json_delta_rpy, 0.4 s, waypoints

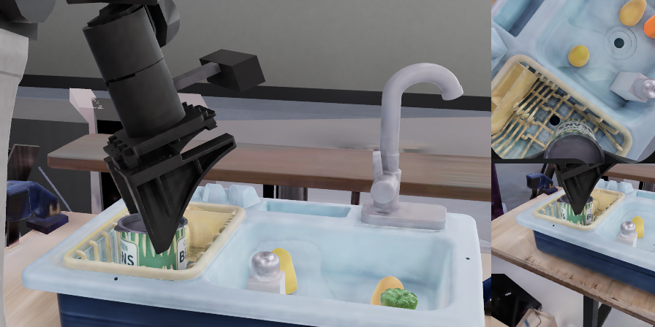R 349 19 105, 16 -29 -94, -79 -61 6, 61. Camera -256 -242 356, 93 26 -28, 27 -96 0

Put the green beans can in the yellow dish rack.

{"arm": {"position": {"x": 3.9, "y": 1.1, "z": -10.0}, "rotation": {"roll": 0.4, "pitch": -2.7, "yaw": 0.2}, "grip": 0.27}}
